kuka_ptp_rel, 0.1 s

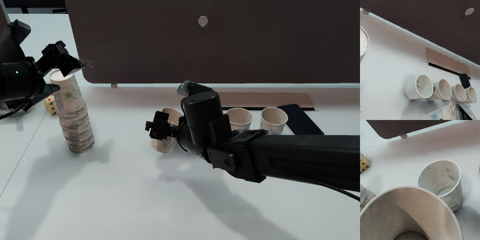R joints 39 109 76 10 11 33, 462 29 140, 80 42 -44, 20 -87 -45, 67. L joints -1 84 78 -18 24 -32, 460 228 270, 80 -41 -43, -4 -76 64, 81. Camera -34 11 583, 76 0 -65, 0 -100 0

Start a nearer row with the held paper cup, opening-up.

R: PTP_REL {A1 -0.08, A2 2.38, A3 -0.86, A4 3.02, A5 -0.09, A6 -6.14}
R: GRIP(56.7)
L: PTP_REL {A1 2.94, A2 2.35, A3 1.19, A4 0.45, A5 2.45, A6 10.41}
L: GRIP(81.6)
